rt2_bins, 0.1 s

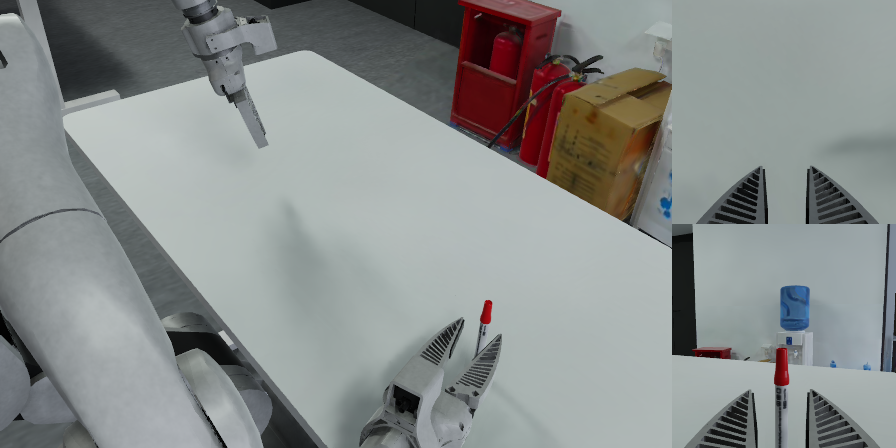R 464 -353 82, 94 35 -1, 35 -94 0, 43. L 484 225 114, 28 -13 -95, -42 -91 0, 34. Camera -31 -735 707, 47 65 -59, 81 -58 0

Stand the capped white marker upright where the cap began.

0 122 126 137 126 131 128 159 128 128 128 128 128 128 181
